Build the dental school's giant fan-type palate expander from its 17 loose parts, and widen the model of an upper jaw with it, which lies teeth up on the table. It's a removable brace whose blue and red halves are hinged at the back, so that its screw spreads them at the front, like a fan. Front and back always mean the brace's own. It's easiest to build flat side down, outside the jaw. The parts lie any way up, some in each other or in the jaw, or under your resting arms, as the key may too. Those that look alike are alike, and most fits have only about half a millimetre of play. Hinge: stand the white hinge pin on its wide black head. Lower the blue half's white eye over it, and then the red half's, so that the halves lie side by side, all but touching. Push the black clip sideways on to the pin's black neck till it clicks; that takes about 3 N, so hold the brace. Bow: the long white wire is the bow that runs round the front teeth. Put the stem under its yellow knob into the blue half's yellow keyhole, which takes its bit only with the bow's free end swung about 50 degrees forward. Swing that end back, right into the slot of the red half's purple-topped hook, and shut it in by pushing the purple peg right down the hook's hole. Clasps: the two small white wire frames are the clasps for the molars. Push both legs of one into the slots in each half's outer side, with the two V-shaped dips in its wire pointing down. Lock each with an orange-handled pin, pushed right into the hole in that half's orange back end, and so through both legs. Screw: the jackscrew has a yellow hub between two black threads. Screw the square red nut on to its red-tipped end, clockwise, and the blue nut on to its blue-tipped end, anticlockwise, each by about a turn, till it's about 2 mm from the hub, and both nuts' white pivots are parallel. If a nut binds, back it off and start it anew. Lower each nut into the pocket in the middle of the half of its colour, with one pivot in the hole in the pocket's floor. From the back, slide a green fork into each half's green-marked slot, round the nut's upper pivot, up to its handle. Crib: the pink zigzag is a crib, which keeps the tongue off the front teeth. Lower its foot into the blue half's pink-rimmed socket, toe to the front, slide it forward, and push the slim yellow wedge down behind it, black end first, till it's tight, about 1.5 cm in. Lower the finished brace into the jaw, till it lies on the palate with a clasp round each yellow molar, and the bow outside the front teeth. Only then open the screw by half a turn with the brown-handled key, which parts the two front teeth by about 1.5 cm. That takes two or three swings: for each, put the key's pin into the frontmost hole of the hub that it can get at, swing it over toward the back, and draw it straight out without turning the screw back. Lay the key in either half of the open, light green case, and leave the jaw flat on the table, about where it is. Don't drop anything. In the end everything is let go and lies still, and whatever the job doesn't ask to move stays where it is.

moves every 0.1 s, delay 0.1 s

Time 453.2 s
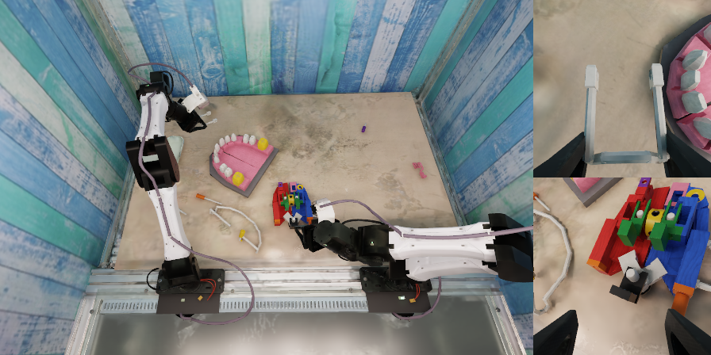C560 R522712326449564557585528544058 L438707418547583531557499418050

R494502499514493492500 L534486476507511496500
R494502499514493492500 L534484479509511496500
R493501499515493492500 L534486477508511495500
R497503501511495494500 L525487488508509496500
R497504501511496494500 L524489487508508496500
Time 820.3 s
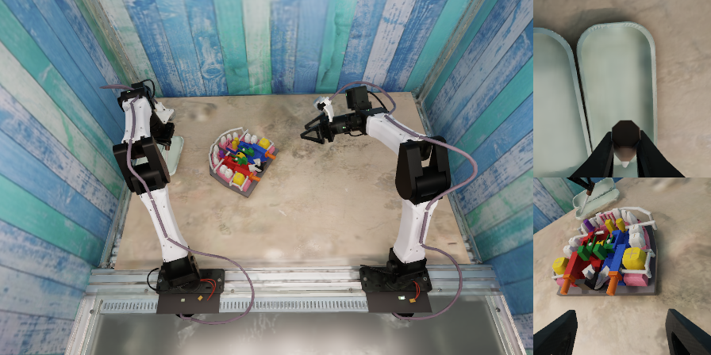C560 R525697403411543513531538587059 L404717406504599513599498484016

L500516513
L501520513
L500524513
L500527514
L499530513
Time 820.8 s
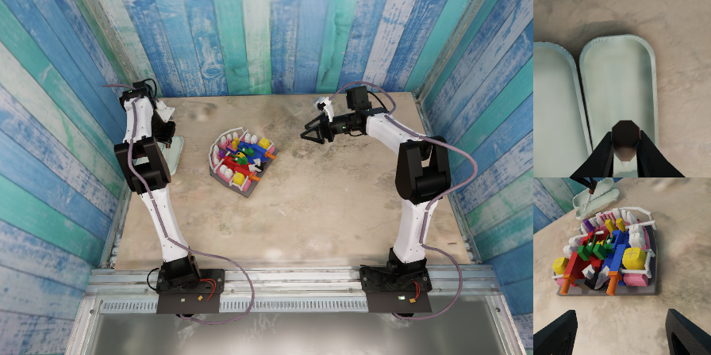C560 R525697403411543513531538587059 L405718408503599515599500483016

L499530513
L499530513
L499532513
L499533513
L499533512
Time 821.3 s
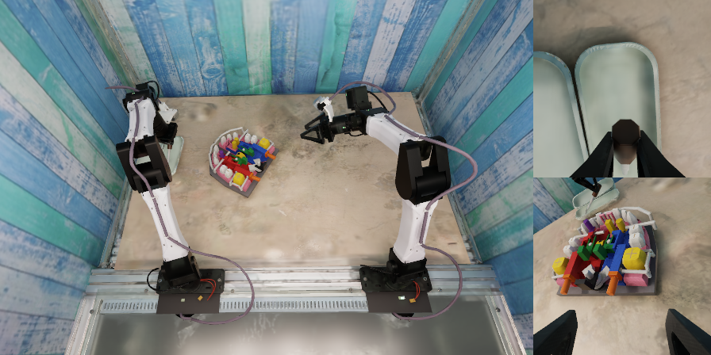C560 R525697403411543513531538587059 L405721410503599515598500483016

L499533510
L499533508
L499534507
L500533505
L500531504498498499500
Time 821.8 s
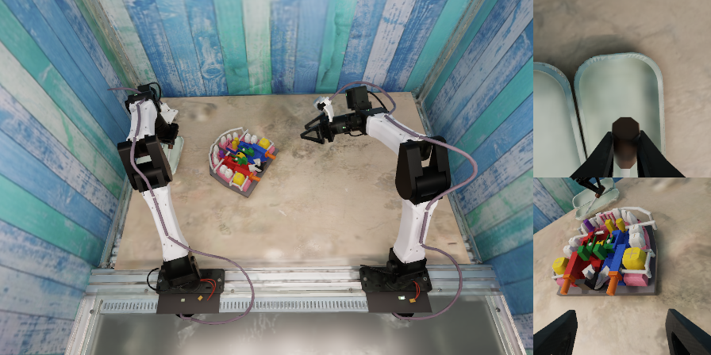C560 R525697403411543513531538587059 L405724411502599517598501483016

L500529503497498499500
L500528502497498499500
L500527502497498499500
L500527502497498499500
L500525501497499499500
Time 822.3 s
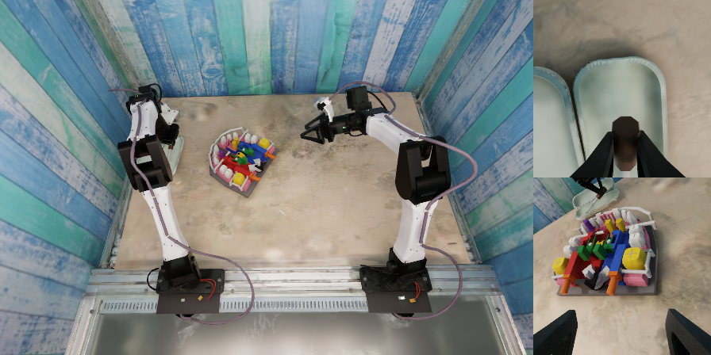C560 R525697403411543513531538587059 L405726412502599517599500483016

L501518499497499499500
L501508498
hold
L500496500
L500496500
